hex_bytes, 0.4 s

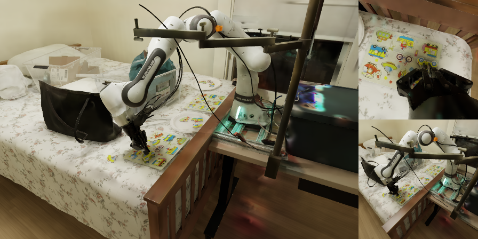R -153 668 880, 46 88 -13, -21 -3 -98, 12. Camera 718, 0 49 87, 100 0 0

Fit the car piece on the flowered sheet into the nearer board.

7B77DD87A800800800FFF
